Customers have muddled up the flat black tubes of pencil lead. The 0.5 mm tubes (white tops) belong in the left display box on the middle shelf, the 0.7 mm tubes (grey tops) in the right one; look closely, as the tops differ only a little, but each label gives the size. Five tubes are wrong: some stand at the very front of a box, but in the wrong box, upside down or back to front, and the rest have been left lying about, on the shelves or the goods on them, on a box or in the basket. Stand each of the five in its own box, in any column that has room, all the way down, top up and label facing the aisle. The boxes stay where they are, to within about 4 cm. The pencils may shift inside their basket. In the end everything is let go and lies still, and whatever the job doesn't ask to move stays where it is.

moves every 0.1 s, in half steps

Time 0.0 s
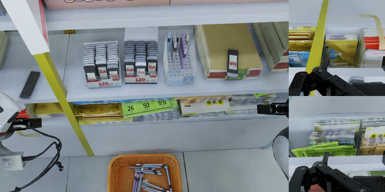C558 R600675345497586551400499497088e588634194 L408678336500588547400502496088e421635186

L514494505502500500500
L528488510506500500500
L551480517510498501460
L561478519512498501460
L557480517512498501461
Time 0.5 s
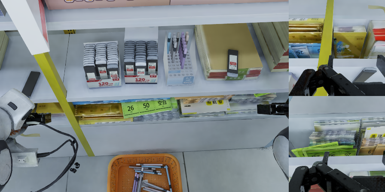C558 R600675345497586551400499497088e588634194 L417673339499585553400501496069e421635186

L557480517512498501472
L561478519512500501482
L565476522512500501492
L561476521512498501500
L563476523512498501500
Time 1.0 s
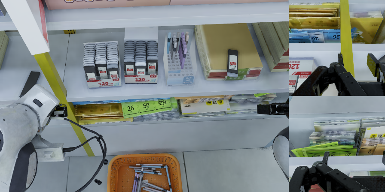C558 R600675345497586551400499497088e588634194 L432667344498578562400501495046e422634186

L565478522512498501500
L563478523512498501500
L563474523512498501500
L563476521512498501500
L561476523512498501500
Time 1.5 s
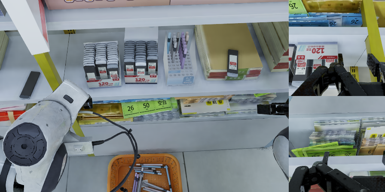C558 R600675345497586551400499497088e588634194 L449661349496571571400501494046e426631189

L561476523512498501500
L561476523512498501500
L561476523512498501500
L559476523512498501500
L557478521510498503500
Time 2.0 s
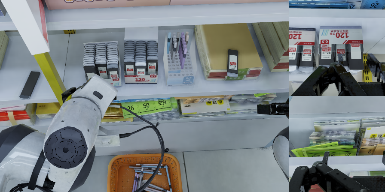C558 R600675345497586551400499497088e588634194 L464654355495563578400501493046e432629193

L535486516506498502500
L527488514506498500500
L525490511506500500500
L531490512506500500500
L523492511506498500500
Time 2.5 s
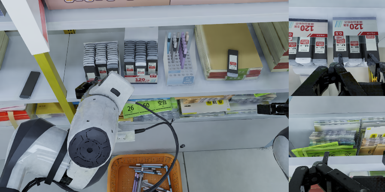C558 R600675345497586551400499497088e588634194 L472651357494559581400500493046e437627195

L518492509
L516496507
L514494507502500500500
L514494507
L514494507504500500500
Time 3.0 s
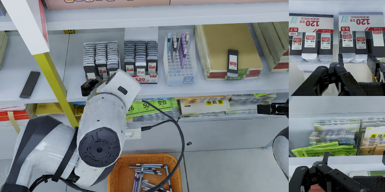C558 R600675345497586551400499497088e588634194 L476649359494557582400500493046e439627196

L514496505
L506500504
hold
hold
hold
L501504510
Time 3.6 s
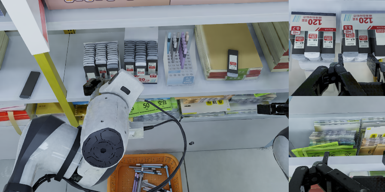C558 R600675345497586551400499497088e588634194 L477649359494556583400501493046e440627197

L499510518502500500500
L496520532504500500500
L496526540506500500500
L498524536
L498516528
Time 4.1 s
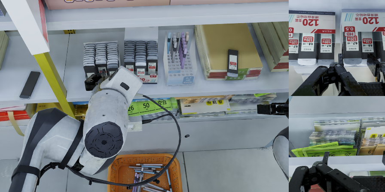C558 R600675345497586551400499497088e588634194 L476654367494554584400501493046e444624203

L499510518
L501508514
L501506510502500500460
L502502504502500500460
L500502500500500502460
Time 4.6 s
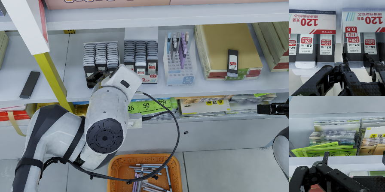C558 R600675345497586551400499497088e588634194 L476655370494553585400501493032e446622205

L498502500500500502467
L498500500500500500468
L498500500500500500468
L500488500
L500476500
L500450500
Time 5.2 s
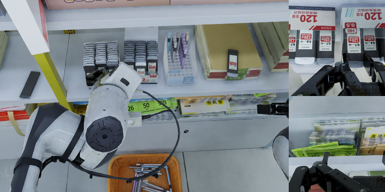C558 R600675345497586551400499497088e588634194 L476652370494553585400500493032e445622205

L500436498
L500426496
L500428498
L502446498
L502466500
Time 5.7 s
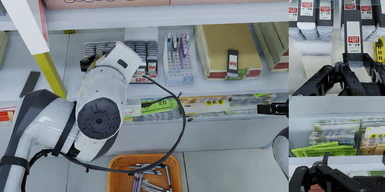C558 R600675345497586551400499497088e588634194 L475636369494553585400500493032e443621205

L502488500
L500494502
L502500500
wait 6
L500498492
L501498482
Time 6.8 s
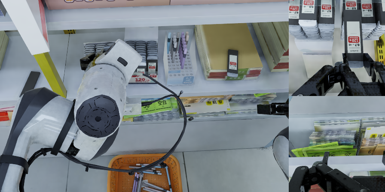C558 R600675345497586551400499497088e588634194 L476635369495553585400500493032e442622205

L510502464
L517504453
L538510458500502500490
L554514471500504500490
L561516483500504500490
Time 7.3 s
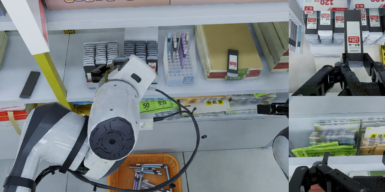C558 R600675345497586551400499497088e588634194 L485637360497553585400500496032e441625199

L555512489502504500490
L544508492
L522506499
L518504499500502500490
L520504499
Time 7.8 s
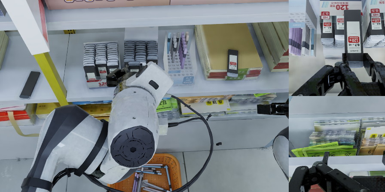C558 R600675345497586551400499497088e588634194 L494639358499553585400500499032e443625200

L526506495
L518504497
L512504499502500500490
L512502499
L514504499
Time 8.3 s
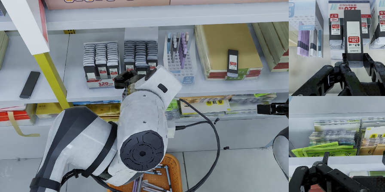C558 R600675345497586551400499497088e588634194 L498640357500553585400500500032e443625200

L514504499
L510502501
L504500500
hold
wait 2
L508496504502500500490
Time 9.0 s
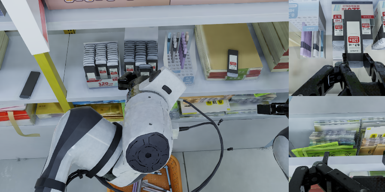C558 R600675345497586551400499497088e588634194 L500640357500552585400500500032e445625200

L516490507504500500490
L529482516508500498490
L535478524510500499490
L524482531508500500490
L510490537506500500490
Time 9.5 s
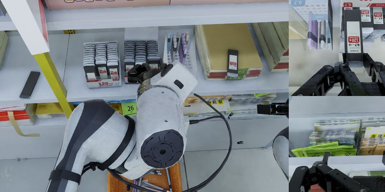C558 R600675345497586551400499497088e588634194 L506636362501547588400501500032e450625204

L500494538
L500498536504500500490
L498498532
L500498528
L501506522
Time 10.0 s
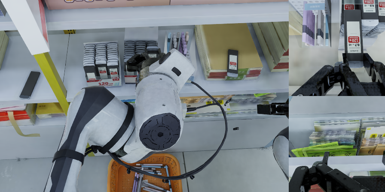C558 R600675345497586551400499497088e588634194 L506636370501546589400501500032e453622210

L501508518
L501514512
L502516508
L500522506
L500524504
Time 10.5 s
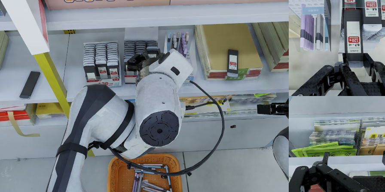C558 R600675345497586551400499497088e588634194 L506640372501546589400501500032e454622212

L500522504
L502518504
L500512504
L500512502500500500490
L500514502
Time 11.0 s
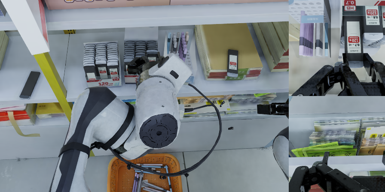C558 R600675345497586551400499497088e588634194 L506644373501546589400501500032e455622212

L500512502498500500490
L502510502
L500508502
L500504502
hold
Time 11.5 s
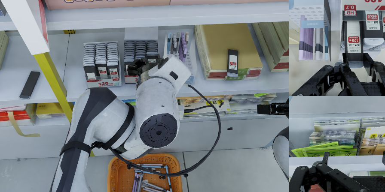C558 R600675345497586551400499497088e588634194 L506645373501547588400501500032e455622213

hold
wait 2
L500506502498500500490
L500510504
L502516506496500500490
L502518508494500502490
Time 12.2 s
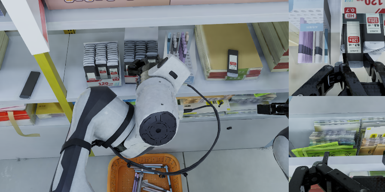C558 R600675345497586551400499497088e588634194 L506648374501549587400501500032e455621214

L502514506
L500506504
L500500500500500500514
L500500500500500500514
L498500500500500500514
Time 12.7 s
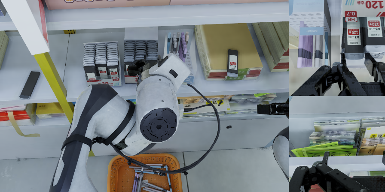C558 R600675345497586551400499497088e588634194 L506649375501550586400501500042e455620215

L500500498500500500507
L498496494
L499494488
L498484470
L499478454
